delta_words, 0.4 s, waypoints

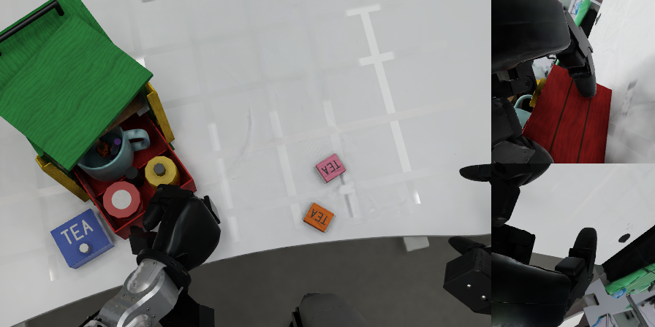R 257 770 134, -58 74 35, 13 -34 93, 69, tips -12 46 131, -11 126 129, -47 46 60. L -115 901 141, -55 69 46, -79 -27 -55, 69, tips -3 -43 129, -4 -123 137, -43 -44 60. Camera 951, 0 97 24, 100 0 0

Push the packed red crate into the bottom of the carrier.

R right 0 tipaway 0 open 6t500500500i500500500m500500500 L left 32 up 2 away 44 ccw 2 open 5
